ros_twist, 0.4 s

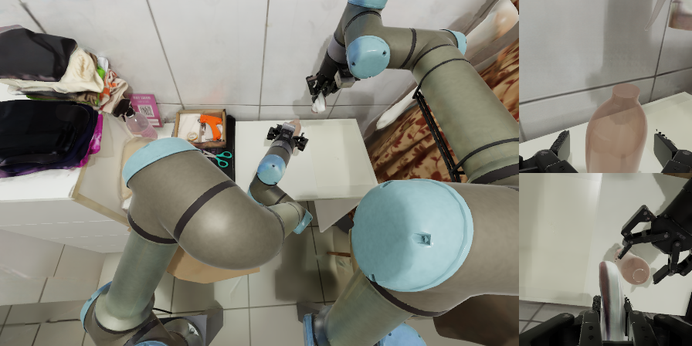R 699 -199 276, 10 8 -99, -13 99 6, 23. L 682 -130 124, 81 -38 -44, -42 -91 0, 87. Camera 145 51 806, 46 -6 -89, -6 -100 3

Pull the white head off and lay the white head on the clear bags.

right_twist: {linear: {x: 0.007, y: -0.201, z: -0.155}, angular: {x: 0.03, y: -0.25, z: 0.00}}
right_gripper: {position: 0.000}
left_twist: {linear: {x: -0.133, y: 0.115, z: 0.091}, angular: {x: 0.01, y: -0.03, z: 0.22}}
left_gripper: {position: 0.087}
